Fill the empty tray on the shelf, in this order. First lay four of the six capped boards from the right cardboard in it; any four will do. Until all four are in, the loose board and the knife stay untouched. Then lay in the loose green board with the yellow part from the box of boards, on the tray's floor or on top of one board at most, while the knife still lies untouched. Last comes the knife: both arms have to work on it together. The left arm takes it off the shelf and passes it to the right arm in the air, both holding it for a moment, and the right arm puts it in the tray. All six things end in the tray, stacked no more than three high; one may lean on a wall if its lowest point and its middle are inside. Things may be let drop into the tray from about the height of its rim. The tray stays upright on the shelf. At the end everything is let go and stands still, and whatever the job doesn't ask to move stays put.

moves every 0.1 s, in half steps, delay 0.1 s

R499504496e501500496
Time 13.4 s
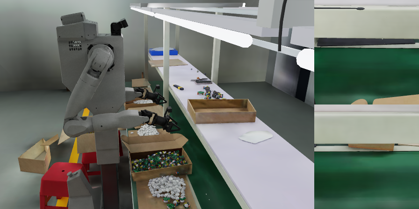C521 R537688644593535513514500401089e379680627 L519689771593534516517500401090e362680738

R496516489497500506500e498498488
R494534475496500512500e500498474
R490550458493498517500e502496458
R486562441491498521500e502492446
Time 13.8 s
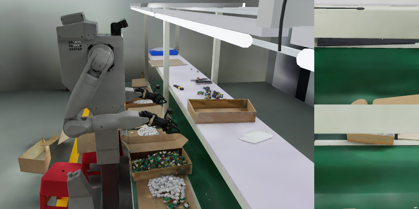C521 R536694640590541512514499401089e379680623 L519689771593534516517500401090e362680738

R484570431488500525500e503490436
R480576418488500529500e506488428
R475578405487500531500e507484422
R475572393487502531500e510480421
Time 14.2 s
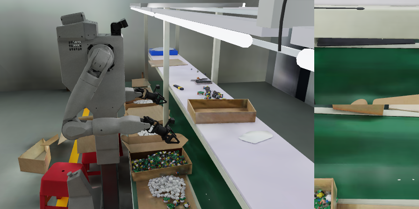C521 R534708624581558509514495401089e381678611 L519689771593534516517500401090e362680738

R474566391487502531500e512478419
R474556389487502531500e514476419
R474546387488504529500e516472419
R476536389488504527500e515472423
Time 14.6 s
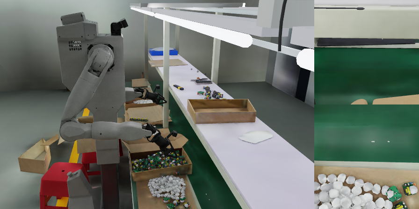C521 R529720602567574502513490401089e384674597 L519689771593534516517500401090e362680738

R477528396488504527500e516472430
R477520406491506523500e515472438
R482512418493506519500e514474447
R484508433494504515500e510478457
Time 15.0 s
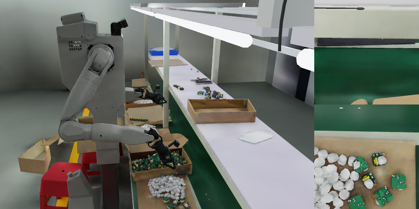C521 R525724582554584494511486402089e388669584 L519689771593534516517500401090e362680738

R487504450494502511500e507482469
R490502470497500508500e503488480
R491502491e499494492
R494502499
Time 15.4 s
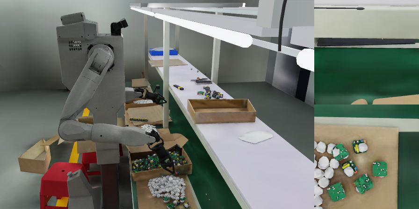C521 R524724576550586492510485402089e389667580 L519689771593534516517500401090e362680738

R496502501
R496502501
R496502501
R496502501
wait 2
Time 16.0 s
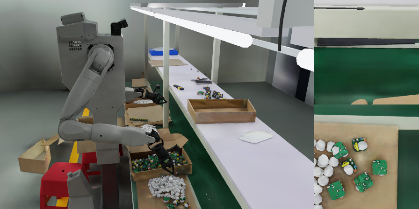C521 R524724576550586492511485402089e389667580 L519689771593534516517500401090e362680738

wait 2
R504510503500498500500e504502501
R515536510500490502500e521504495
R530568518499480504500e540506486
R540594520497470506500e562506479
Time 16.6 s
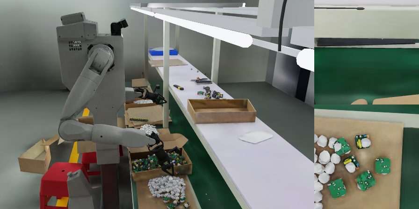C521 R525735579547588497521486403089e394667578 L519689771593534516517500401090e362680738

R541602512493464507500e572504474
R530608500492462513500e577500471
R516604490492460515500e575496473
R507588477490464515500e568494476
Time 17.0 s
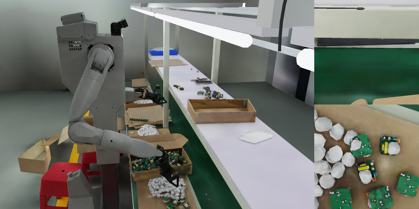C521 R527758582537593505548486414089e405667574 L519689771593534516517500401090e362680738

R502566470490470513500e554492480
R503538476493482509500e537494485
R508512487496492501500e517498494
R508498499
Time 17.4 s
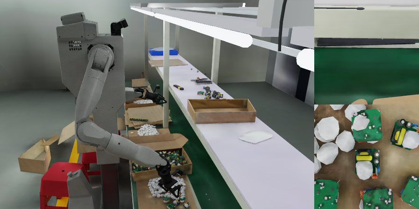C521 R526766577531595504558485420089e412666571 L519689771593534516517500401090e362680738

R506498503
R503500505
R503498505
R504498503
hold
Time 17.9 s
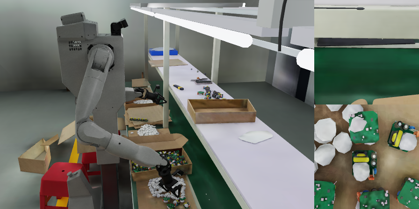C521 R527765577531595505558485420089e412666571 L519689771593534516517500401090e362680738

hold
hold
R512524504504506511494
R519546505509510520494
R532546503509512520488
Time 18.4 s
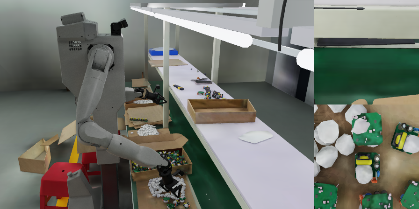C521 R528771577524597507557492418081e417668573 L519689771593534516517500401090e362680738

R528520500505508509488
R516518502502504502488
R505526505502502500488
R497534506502502502488
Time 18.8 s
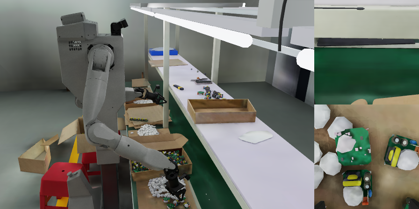C521 R532774578522597508555494417061e424670576 L519689771593534516517500401090e362680738

R499526508502500502492
R503518507
R510512503
R508514503
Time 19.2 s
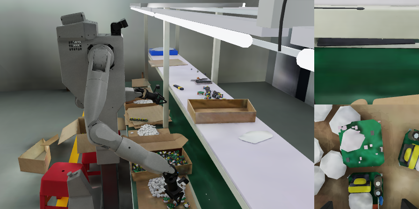C521 R532778578521597508555495417056e426671578 L519689771593534516517500401090e362680738

R505516505
R501516504
R501510504500502500494
R500504502500500500494
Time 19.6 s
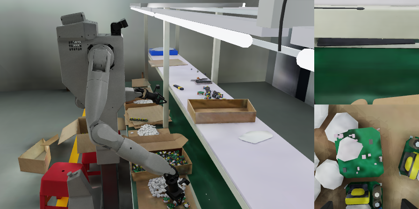C521 R533780578521597508555495417054e428672579 L519689771593534516517500401090e362680738

R500502502500500500488
R500500500500500500488
R498502500500500500488
R498502500500500500488
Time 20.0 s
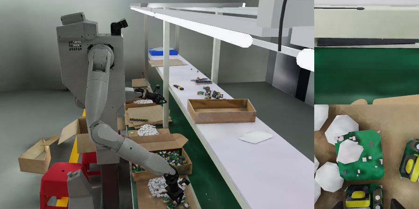C521 R533781579521597509555495417033e428672579 L519689771593534516517500401090e362680738

R498500500500500500488
R498500500500500500488
R500500500500500500488
R500500500500500500494
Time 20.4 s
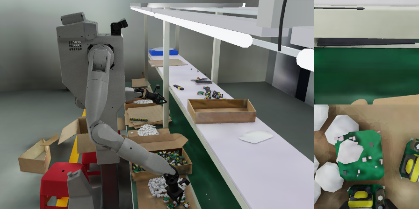C521 R533781579521597509555495417029e428672579 L519689771593534516517500401090e362680738

R500500500500500500494
R500500500500500500494
R502500500500500500504
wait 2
R500462502499500494500
R500422502497500490500
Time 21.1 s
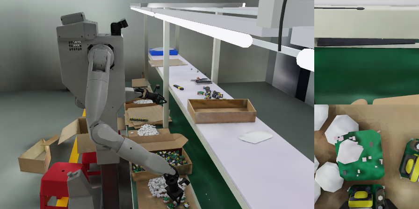C521 R534779579523597508555494417029e425672578 L519689771593534516517500401090e362680738

R496398512500500486500
R492398511500500484500
R492400529505500482500
R490402551511500483500
